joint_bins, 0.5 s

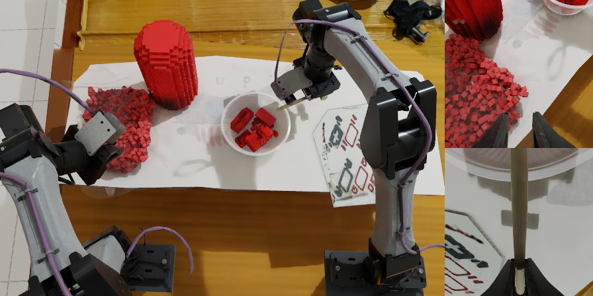R joints 19 130 112 -77 0 -97, 393 -134 78, -9 -3 -100, 89 44 -10, 7. L joints 33 63 50 -69 39 77, 210 287 173, 44 -47 -77, -72 -69 1, 19. Camera -47 50 933, 33 2 -94, 4 -100 -1

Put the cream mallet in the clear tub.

158 133 136 125 127 115 0 128 128 128 128 128 128 53
